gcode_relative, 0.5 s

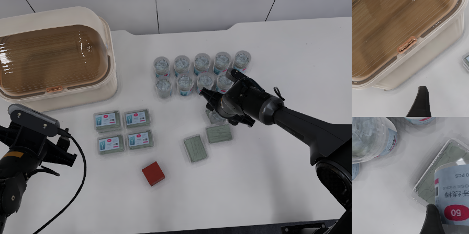R 370 -134 81, 23 1 -97, -61 -78 -15, 49. L 300 293 259, 73 -3 -68, -39 -84 -37, 65. Camera 85 28 845, 34 -3 -94, -9 -100 0

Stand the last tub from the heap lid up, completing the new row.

T1 G91 G1 X5.3 Y-31.3 Z3.9 A11.1 B7.9 C-14.7 S42.8
T2 G91 G1 X0.0 Y0.0 Z0.0 A0.0 B0.0 C0.0 S66.1
